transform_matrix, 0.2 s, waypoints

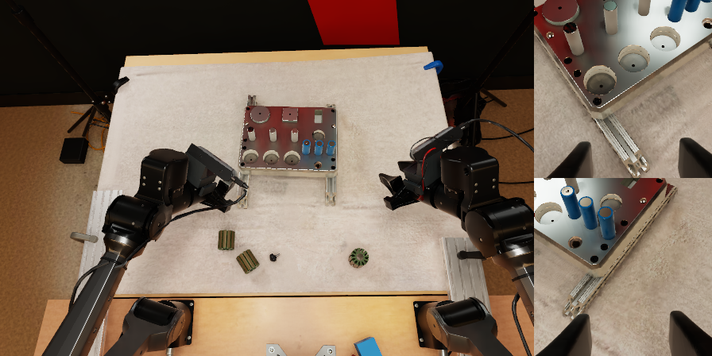R 267 -184 209, 60 38 -70, 53 -85 -1, 41. L 271 162 201, 53 -42 -74, -61 -79 0, 45. Camera -5 25 870, 38 6 -92, 0 -100 -6
right matrix: 0.598 0.534 0.597 0.267 0.370 -0.845 0.385 -0.184 0.711 -0.009 -0.704 0.209; gripper: 0.041
left matrix: 0.582 -0.613 0.534 0.271 -0.450 -0.790 -0.416 0.162 0.677 0.002 -0.736 0.201; gripper: 0.045

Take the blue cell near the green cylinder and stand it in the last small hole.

right gripper: 0.042
left matrix: 0.589 -0.563 0.580 0.264 -0.400 -0.826 -0.396 0.177 0.702 0.001 -0.712 0.206
